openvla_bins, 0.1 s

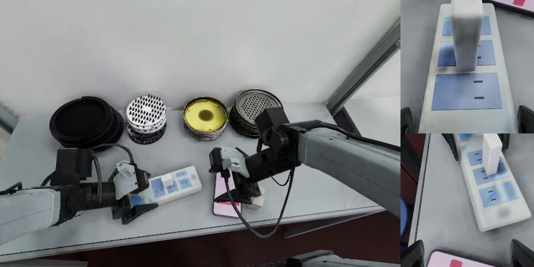R 40 122 491, -77 45 45, -12 -80 59, 72. L -135 148 533, 74 10 67, 35 79 -50, 84. Camera 561, 6 -54 -84

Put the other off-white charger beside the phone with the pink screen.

118 126 129 129 121 123 186 129 128 128 128 127 128 219
